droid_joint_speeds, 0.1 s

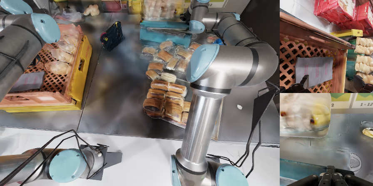R joints 86 -41 57 -141 -88 -182, 942 -234 184, 57 -1 -82, -2 -100 0, 0. L joints 94 -94 101 -84 -46 -18, 392 650 330, -21 68 -70, -19 67 72, 87. Camera 72 -3 757, 43 8 -90, 9 -99 -5

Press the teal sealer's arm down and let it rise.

[-0.01, 0.03, 0.08, -0.10, 0.01, -0.01, 1.00, 0.00, 0.00, 0.00, 0.00, 0.00, 0.00, 0.00]
